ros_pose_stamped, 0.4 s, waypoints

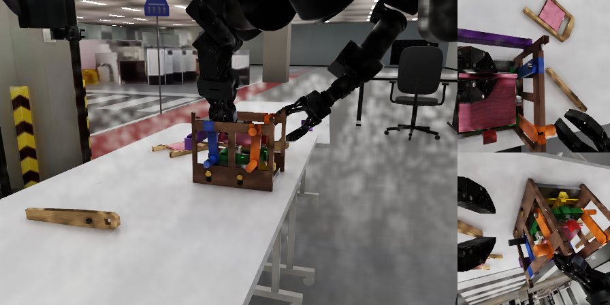R 335 -216 87, 71 50 -49, 62 -12 77, 37. L 443 -39 127, 5 -50 -86, -100 3 -7, 7. Camera 174 842 318, 27 -92 -27, -96 -28 0
right_pose: {position: {x: 0.3347, y: -0.2157, z: 0.0868}, orientation: {x: 0.567, y: 0.653, z: 0.489, w: 0.118}}
right_gripper: {position: 0.0369}
left_pose: {position: {x: 0.4430, y: -0.0392, z: 0.1270}, orientation: {x: 0.664, y: -0.700, z: 0.206, w: 0.161}}
left_gripper: {position: 0.0069}

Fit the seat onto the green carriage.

right_pose: {position: {x: 0.3354, y: -0.2156, z: 0.0879}, orientation: {x: 0.567, y: 0.653, z: 0.488, w: 0.118}}
right_gripper: {position: 0.0374}
left_pose: {position: {x: 0.4468, y: -0.0381, z: 0.1210}, orientation: {x: 0.670, y: -0.695, z: 0.187, w: 0.180}}
left_gripper: {position: 0.0000}
